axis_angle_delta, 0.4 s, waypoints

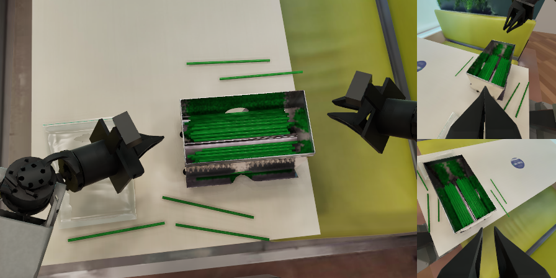R 514 -183 207, 44 52 -73, 85 -51 14, 21. L 487 131 206, 36 -81 -46, -92 -40 -1, 0. Camera 305 96 844, 27 -8 -96, -10 -99 5

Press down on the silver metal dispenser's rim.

right position: 6.6 4.4 1.0; rotation: -0.48 0.26 0.84 19.9; gripper: 2.1
left position: 1.1 -1.6 0.0; rotation: 0.08 0.03 -1.00 10.6
